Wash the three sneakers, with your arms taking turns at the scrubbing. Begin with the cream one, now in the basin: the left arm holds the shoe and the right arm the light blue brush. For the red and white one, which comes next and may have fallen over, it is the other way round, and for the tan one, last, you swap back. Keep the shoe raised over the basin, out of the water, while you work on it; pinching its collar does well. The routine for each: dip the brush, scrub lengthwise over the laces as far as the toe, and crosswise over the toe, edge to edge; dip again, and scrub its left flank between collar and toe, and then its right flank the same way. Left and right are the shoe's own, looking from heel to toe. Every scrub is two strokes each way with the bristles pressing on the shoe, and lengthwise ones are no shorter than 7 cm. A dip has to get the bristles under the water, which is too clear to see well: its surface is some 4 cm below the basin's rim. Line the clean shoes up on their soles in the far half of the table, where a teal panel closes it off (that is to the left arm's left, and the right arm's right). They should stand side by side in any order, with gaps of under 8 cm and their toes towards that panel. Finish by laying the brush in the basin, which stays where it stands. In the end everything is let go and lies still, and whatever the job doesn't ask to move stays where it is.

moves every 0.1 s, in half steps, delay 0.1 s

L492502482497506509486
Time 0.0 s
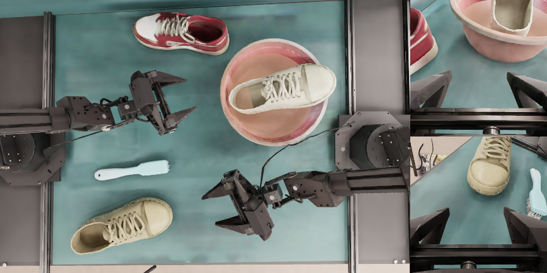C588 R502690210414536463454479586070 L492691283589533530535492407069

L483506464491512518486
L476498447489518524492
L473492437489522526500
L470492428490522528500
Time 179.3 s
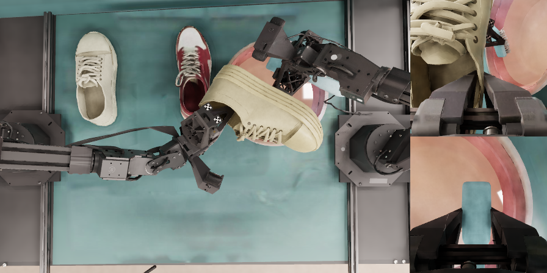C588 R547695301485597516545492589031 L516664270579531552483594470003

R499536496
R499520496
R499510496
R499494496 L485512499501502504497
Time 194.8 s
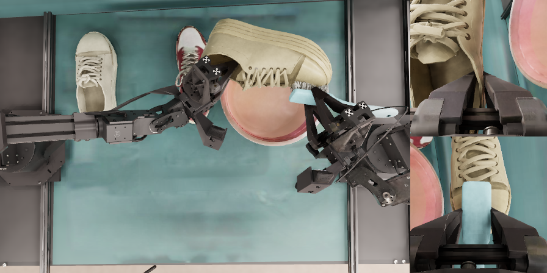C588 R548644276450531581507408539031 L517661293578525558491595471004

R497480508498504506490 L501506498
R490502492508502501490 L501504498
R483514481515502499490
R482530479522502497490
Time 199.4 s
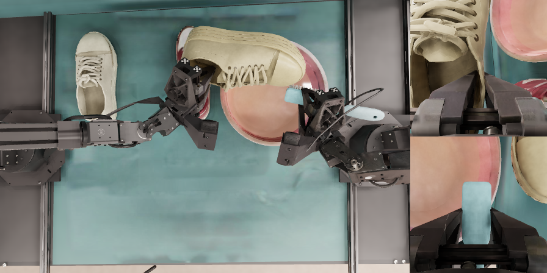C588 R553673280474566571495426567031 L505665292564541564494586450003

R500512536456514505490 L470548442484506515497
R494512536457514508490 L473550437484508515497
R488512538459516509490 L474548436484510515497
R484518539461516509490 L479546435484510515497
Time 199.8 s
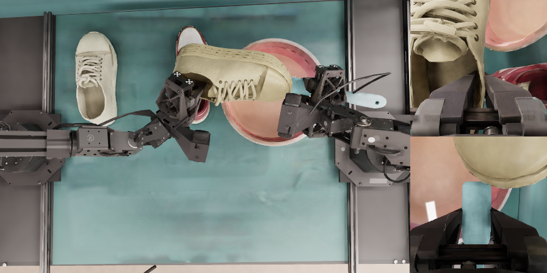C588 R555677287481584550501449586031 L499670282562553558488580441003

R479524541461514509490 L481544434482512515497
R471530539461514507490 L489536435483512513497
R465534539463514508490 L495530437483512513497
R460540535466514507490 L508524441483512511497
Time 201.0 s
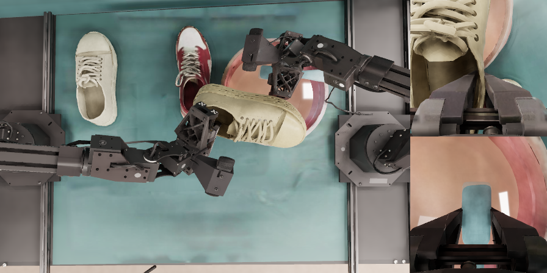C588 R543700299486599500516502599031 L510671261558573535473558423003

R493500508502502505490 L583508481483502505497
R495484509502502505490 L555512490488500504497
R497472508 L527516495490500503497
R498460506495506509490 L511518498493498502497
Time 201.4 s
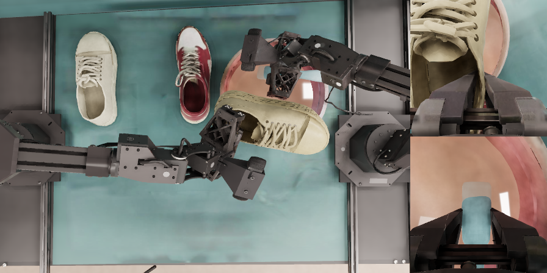C588 R542701299486599500516503599031 L520669258557577528472550418003

R497448509492508512490 L507518498493498502497
R499442510485512518490 L506518500493496502497
R500440506482514521490 L506516500493496502497
R502440505476516525490 L505514504493496502497
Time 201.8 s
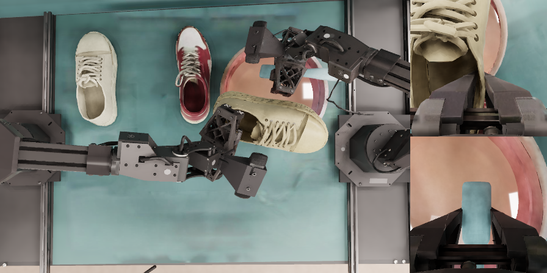C588 R543695299483598492520512597031 L519669257555579527474547416003

R503438503474516527490 L504514506493494502497
R505438504471518528490 L505514510492494504497
R507436505470518530490 L505510510491494501497
R508436501469518534490 L504514512491494501497
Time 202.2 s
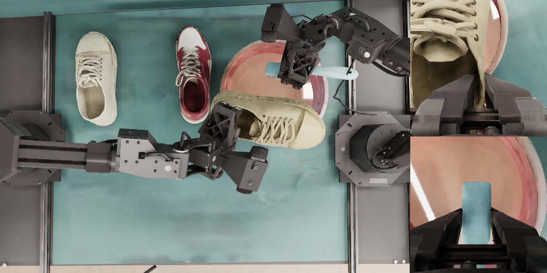C588 R546688298470592476525532591031 L518669258552582525477542412003

R508438501467518533490 L504512512493494502497
R511438500467516533490 L506510513493494502497
R511440498467516533490 L506510513491492501497
R513440498468516535490 L505512515491492501497
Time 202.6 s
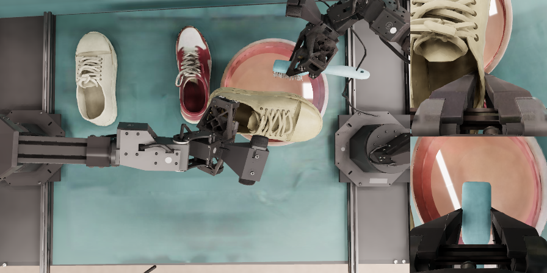C588 R548680297454579460527555579031 L517669261549584524480538409003

R514442496468516535490 L506510519491492501497
R517446493468516535490 L508512520491492501497
R517450493469514534490 L507514517493494502497
R510464495481510525490 L510516514496496501497
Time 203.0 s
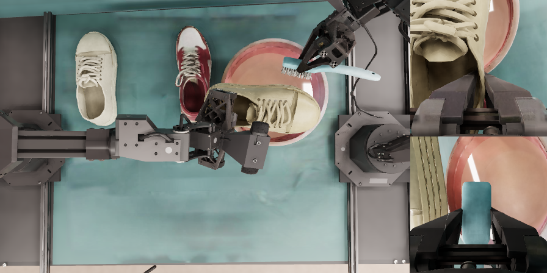C588 R551671296437560450521574564031 L516668264547585523485533407003

R508468496482510521490 L511518512496498501497
R508470496481510523490 L509518510496498501497
R510472497479510522490 L509516510496496501497
R506480500486508516490 L512518508
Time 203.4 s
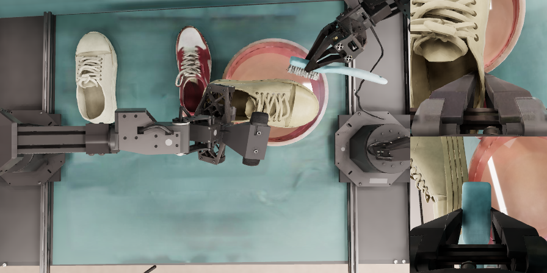C588 R554666295429546447514583553031 L515668266546586522488530405003

R504482499488508515490 L513516507
R503484499488508517490 L512518508497498501497
R504482499485508518490 L511518510
R508482501485510518490 L511520512497498501497
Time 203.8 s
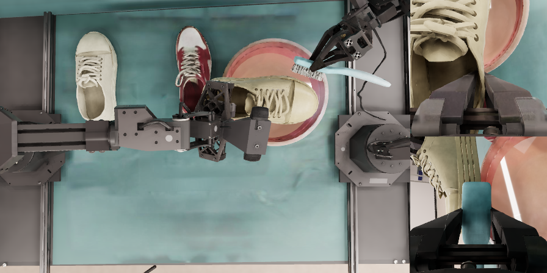C588 R555664294425537445510588546031 L515667267545587521490528405003

R506482500488508517490 L512520508496498501497
R503488503492508512490 L513520505
R499494504497506508490 L512520502
R499496504500504506490 L512522502
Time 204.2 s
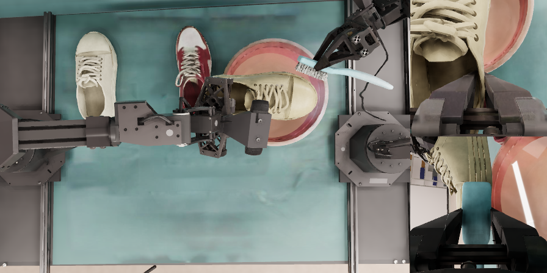C588 R556662294422529445506592539031 L515667269544587521492527404003

R499496504501504504490 L513522500
R499494504501504504490 L513520500
R499496502 L511514500
L508508501
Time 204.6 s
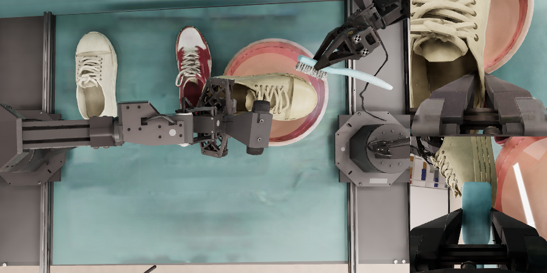C588 R556662294421527445505592539031 L516669269544588520492526404003

L504504501
hold
hold
hold
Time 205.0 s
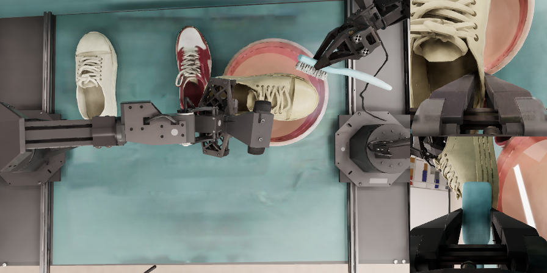C588 R556662294420527446505592539031 L516670269544587520492526404003

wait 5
R490510480499502502490
R481522457502502501490
R475516468503498499490
R471508485501492498490
R453500500498476493490
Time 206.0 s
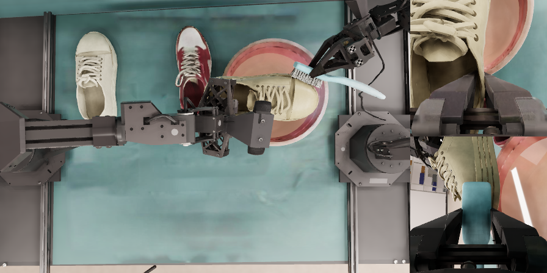C588 R554664290419528448505591541031 L516670269544587520491526404003

R433500508496464488490
R417502500496456486490
R412506492496456486490 L499496504
R431506490497466490490 L500498506
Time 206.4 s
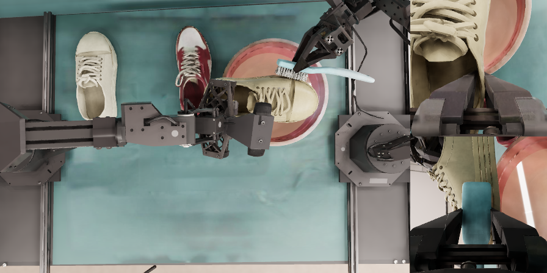C588 R543663293431531435504591540031 L516670268544588519491526404003

R435508485498476493490 L499498508
R431508486498480493490 L499496508
R437506486499486496490 L499496508
R450506486499490496490 L499498508
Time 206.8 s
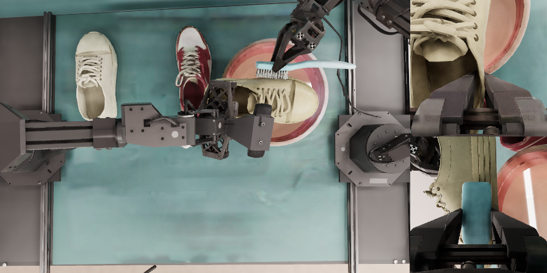C588 R533664293441533426502592540031 L516670268544588519490526404003

R479504488499494497490 L499498508
R499500491 L500498506
R526498492499502502490 L500498506
R551496493499506504490 L499498504
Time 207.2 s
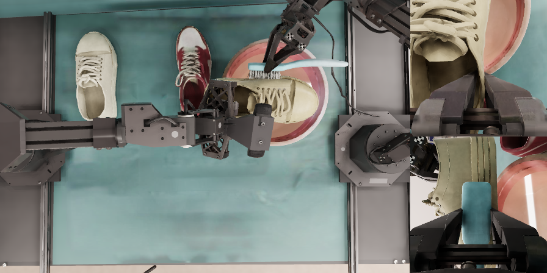C588 R530665292443533425502592540031 L517670268544587520490527404003

R573496492502518507490 L498500506
R584498492502526507490 L498500506
R561496490502520505490 L498498506
R557500484502524507490 L499500504
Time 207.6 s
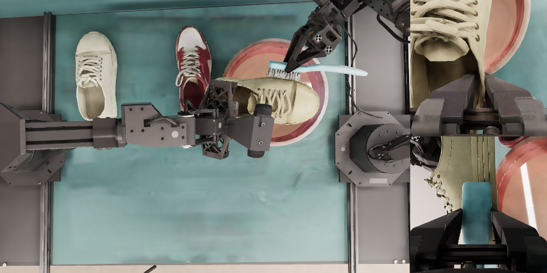C588 R542664293432531434503592540031 L517670268545587520490527404003

R559504477502530511490
R553506476501526509490
R540508476499516504490
R510504484498502499490
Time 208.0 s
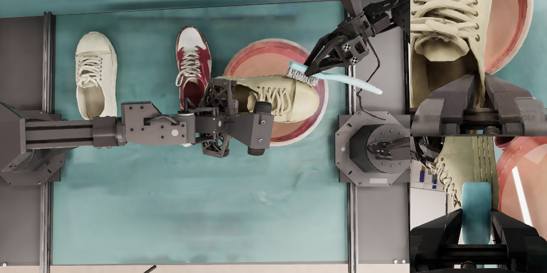C588 R552664291419527448504591541031 L517670269544587520491527404003

R489504494498492495490
R460502500497474490490
R437502505496462486490 L500500494
R418502498496456486490 L503498492
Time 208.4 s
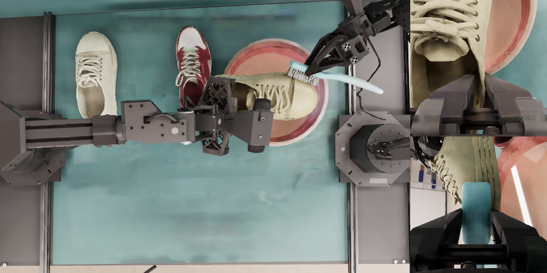C588 R550663292422529445505591541031 L516670270544588520493526404003

R410504489496454486490 L503498492
R429506485497464490490 L504498495
R433508480498472493490 L503498497
R429508483498480493490
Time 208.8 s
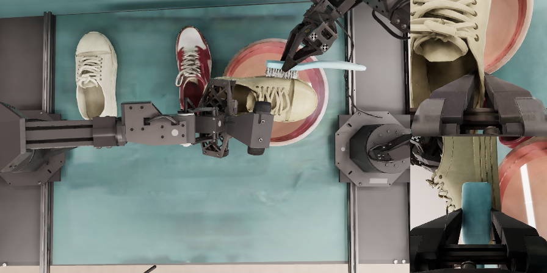C588 R538664293437533430503592540031 L516670268544588520491526404003

R436506484498484495490
R448506479499488497490
R476504483499492497490
R496500488
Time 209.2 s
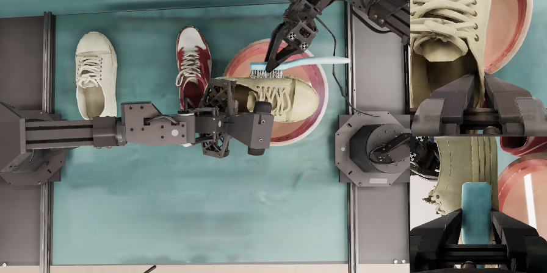C588 R531665293442534426502592540031 L516670268544587520491526404003

R527498490500502500490
R552498491499506502490
R573498492502518505490
R582498491501526509490 L495502507
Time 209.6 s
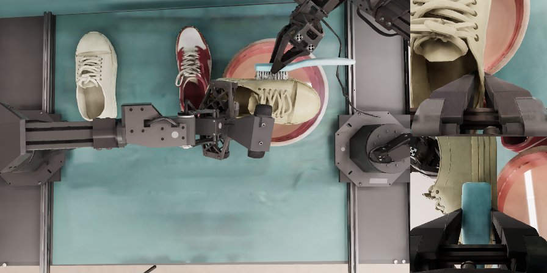C588 R535664292439532428502592539031 L517670267545587520490527404003

R560498492502520507490 L495502507
R557502484502524507490 L496500505
R554504479503528510490 L497500503
R543504479502522507490
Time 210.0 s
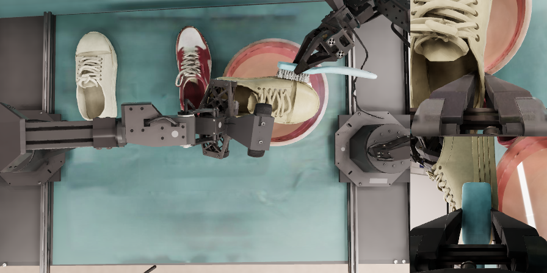C588 R547664292425529440503592540031 L517670268545587520490527404003

R530506481499512504490
R526506482499508502490
R520500497
R514496509
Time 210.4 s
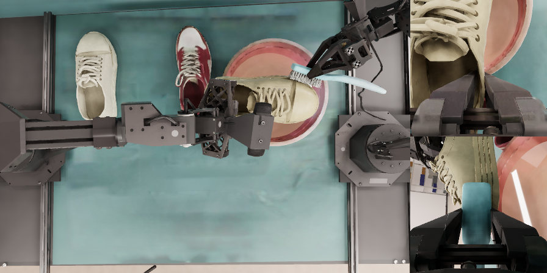C588 R553664290418527449505591541031 L516670269544587520491527404003

R508494513499494497490
R504494512497494497490 L503498492
R502496513496496499490 L502498488
R503498516 L503498486
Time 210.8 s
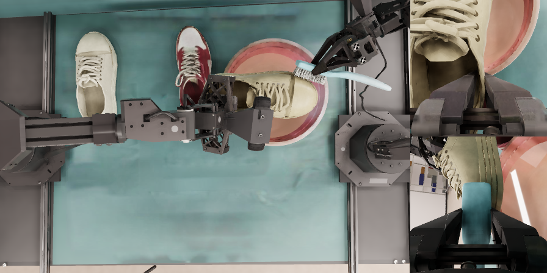C588 R555662292419527449504591541031 L516670271544587521493526404003

R504496518 L503498486
R506496519 L503498486
R506496519 L502498488
R503498516 L502500488
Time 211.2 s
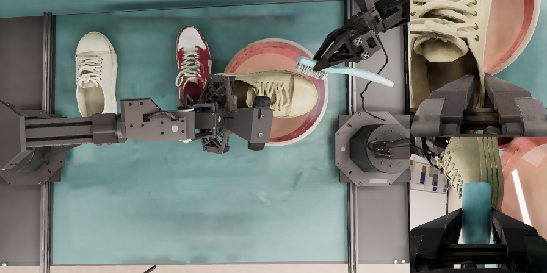C588 R555661294419527448504591541031 L516670271544587521493526404003

R500502511 L502500488
R500502506 L501500492
R499504504 L501500496
R500502506
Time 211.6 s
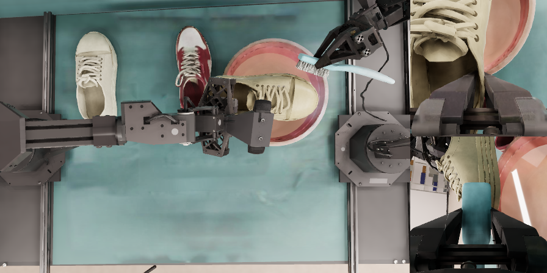C588 R556661295419527448504591541031 L516670269544587520492526404003

R500502506
R501502504
hold
hold
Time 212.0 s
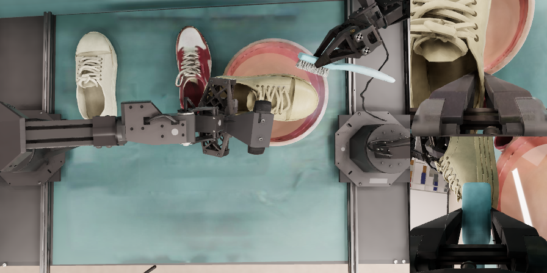C588 R556661295419527448504591540031 L516670269544587520492526404003

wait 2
R499494497510500495490 L496502501
R499488496519498490490 L491508501499500504497
R498482493530498487490 L487510500
R496478488535496485490 L481514500498502506497
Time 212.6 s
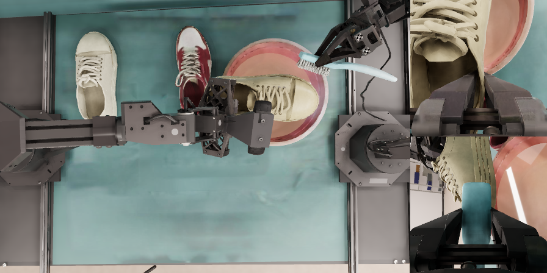C588 R556661296420533449508589545031 L516670269544588520491526404003

R493476483538496484490 L478512501497502508497
R492476480540496484490 L478510503495502507497
R492478480542496483490 L478508509496500505497
R493480478542496483490 L476506515496500505497
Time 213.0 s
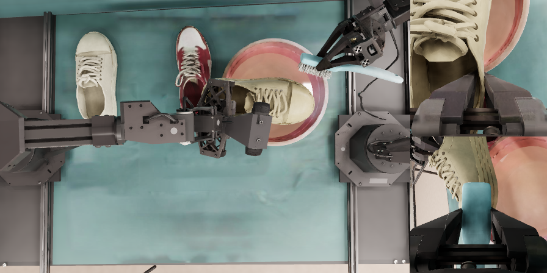C588 R556657293426551457516576563031 L515671268542589517489524404003

R493482478542494483490 L477508517498500506497
R491480478542494483490 L478506515498500506497
R492482476543494481490 L478504515
R492484476544496484490 L478504515496498505497
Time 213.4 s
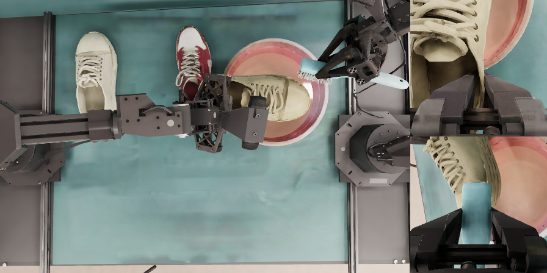C588 R555655289434568469521557580031 L513671270541590516488523403003

R493484478546494484490 L479502516496498505497
R493486478545494486490 L480504520
R495488479543494486490 L482500521497500503497
R494488481543494488490 L482496521
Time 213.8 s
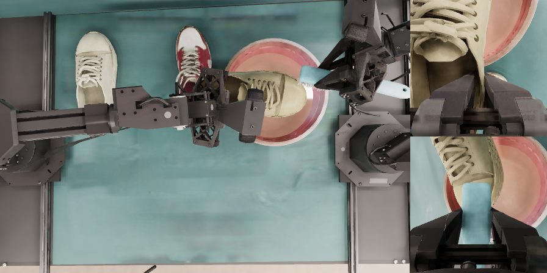C588 R554652285443581486523532592031 L511671273540591515487522403003

R495490483543492488490 L483500519
R493492483544492490490 L485498518497498503497
R495494485544492490490 L485496518
R495498483542490489490 L488494517495500502497
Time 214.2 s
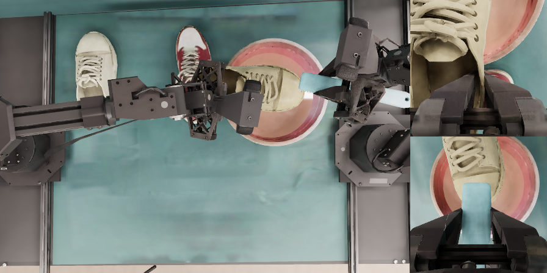C588 R554651282449586503521510597031 L510670276539591514487521403003

R496502486542490489490 L491488520
R496504488541488491490 L495486521
R493506489543488492490 L497484520
R493506489543488494490 L498484518
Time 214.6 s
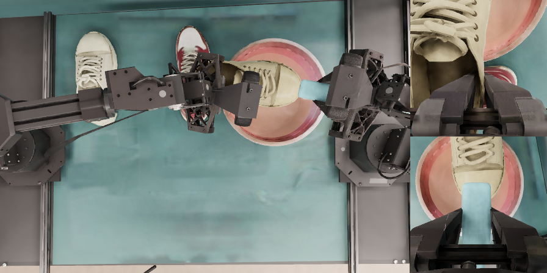C588 R553650278455586523515482597031 L508669279538592512486519403003

R491506488543488494490 L498486518496498499497
R491506490543488494490 L500486517
R491506490544488495490 L500490517
R491508490544488495490 L500492517498500499497
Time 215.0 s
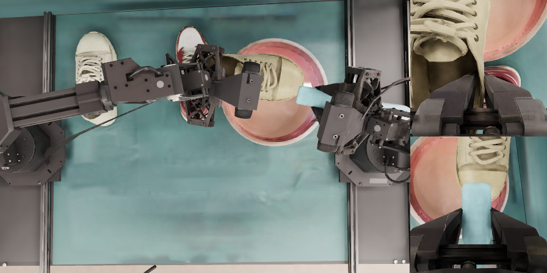C588 R553650275456580540508459591031 L508666282539591512487518403003

R489510490546488495490 L503496516
R487510489546488495490 L503498516496500501497
R487510489548488496490 L504502512
R485510488548488496490 L506506513495502502497
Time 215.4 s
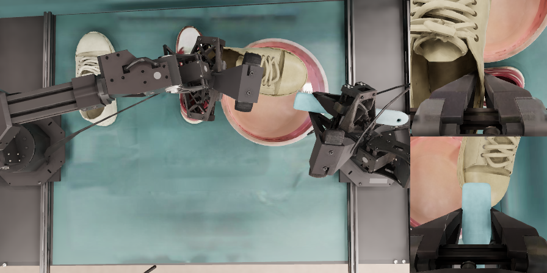C588 R552652273456569557502437578031 L509663284541591511486518403003

R487512489547490498490 L507510511
R487512489549490498490 L508510507
R488512487549490498490 L509512505495502502497
R488510487551488499490 L512508502
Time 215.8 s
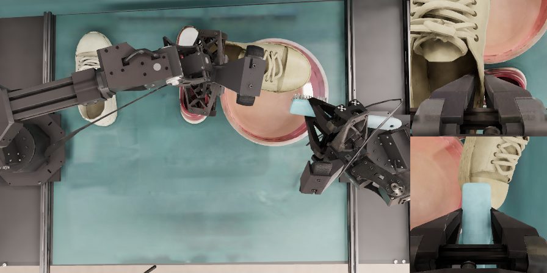C588 R550654271454553571497419559031 L510661285541591510485517403003

R489512488551488501490 L513508500495504502497
R489512488551488501490 L513508498495504502497
R489512490551490501490 L512506496495504502497
R491512490551488501490 L512508496495504502497
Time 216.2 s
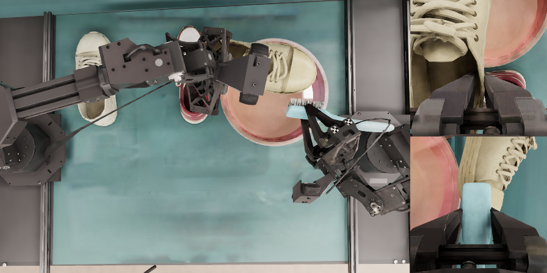C588 R549656269451533581494406534031 L512658285543590508482516403003

R491510490547488500490 L513508494
R493510489542488500490 L511510493496504501497
R493506491534490501490 L511512493
R494506492532488501490 L511512493
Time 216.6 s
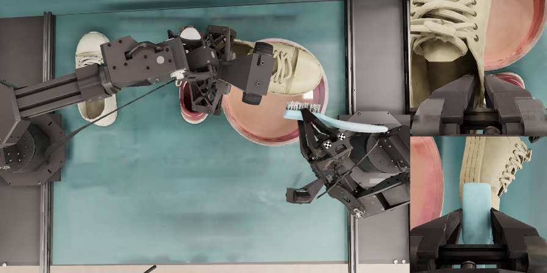C588 R548658268448512585492401510031 L513656285544590506481516403003

R496508492534488499490 L513506492496504501497
R497506490530490500490 L510510491495504502497
R498504493519492500490 L507516492
R498500495510492501490 L505516491
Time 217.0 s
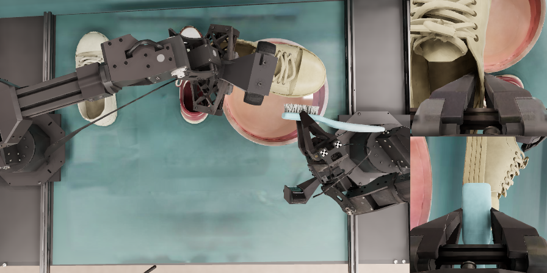C588 R548660267446499584491401494031 L514654284545589505479515403003

R498500495506492502490 L506522496
R499500496504494501490 L506520496
R499500496504494501490 L506522496
R499500496 L504520495
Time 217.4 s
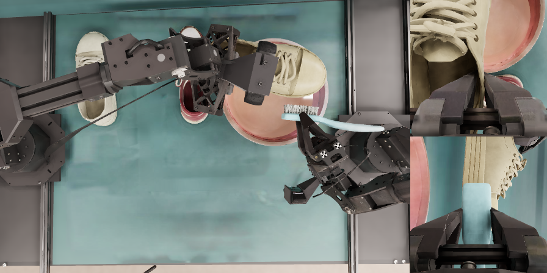C588 R548660267445498583492401492031 L514654284545589505479515403003

L504516495
L502510494
L501504496
L501504498
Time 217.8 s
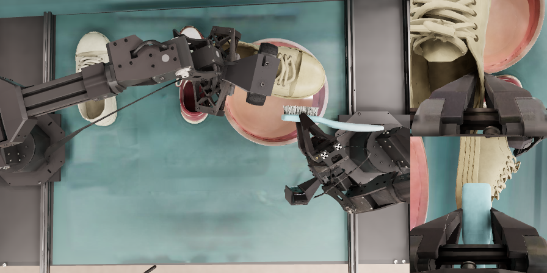C588 R548660266443496582492401490031 L515657284544590503479514403003

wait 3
R499496527
R501494556502500501490
R493494550502504501490
R484498528502508501490
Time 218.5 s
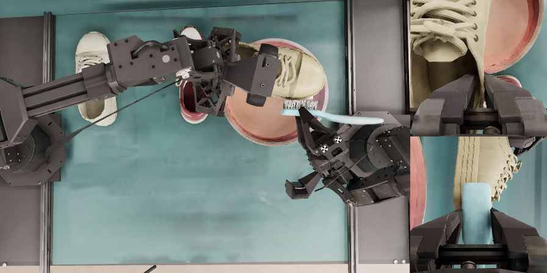C588 R547660271442495581493401489031 L515657284543590503479514403003

R457498512501520504490 L502502494
R437498511499534508490 L501500490
R427496521499540510490 L503500491
R423496526500538511490 L503498491
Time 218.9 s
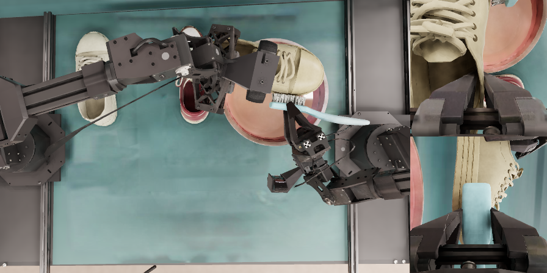C588 R540660273452493587493401489031 L515657285543590504479514403003

R445494523499526508490 L501498490
R449492524499516504490 L500500494
R443492529499512502490 L503498492
R450492527499508502490 L499498496
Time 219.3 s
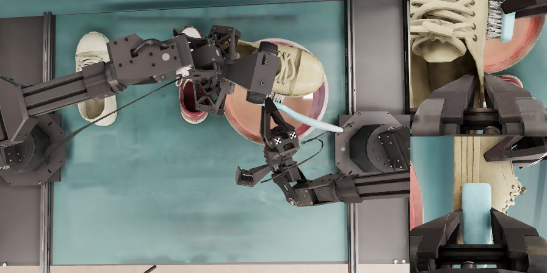C588 R529660275463492593495401489031 L515657284543590504479514403003

R463492525499506504490
R490492517499506504490 L499500496
R509490512497506501490 L501498496
R535490502497502501490
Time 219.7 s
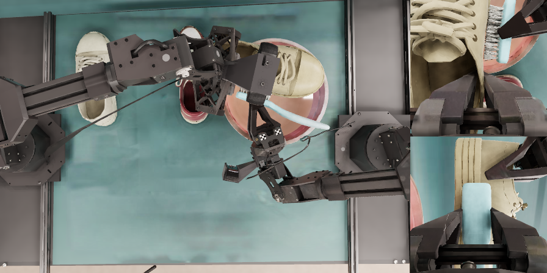C588 R523660277465491593495401489031 L515657284543590503479514403003

R557492495
R579492494497492501490 L497500503
R589490495496484501490 L496500505
R570490501496488499490 L498500506
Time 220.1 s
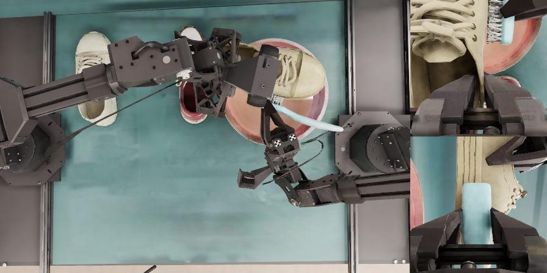C588 R530661274460491591494401488031 L515657283544590503479514403003

R566492506497482497490 L497500503
R571494508495472496490 L497500503
R564494510495478496490 L498500506
R549496511496488499490 L498500506
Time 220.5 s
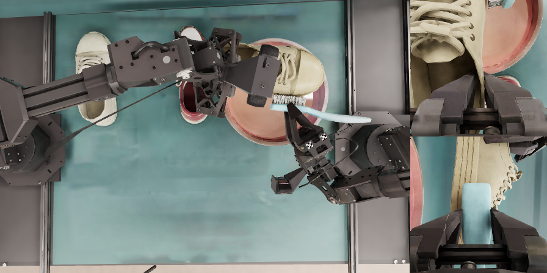C588 R543659272444494582493401488031 L515657283544590503479513403003

R519498513498502499490 L499502504
R496500511500508500490 L499498504
R467500514501524503490 L499498504
R443500516500538506490 L501498504
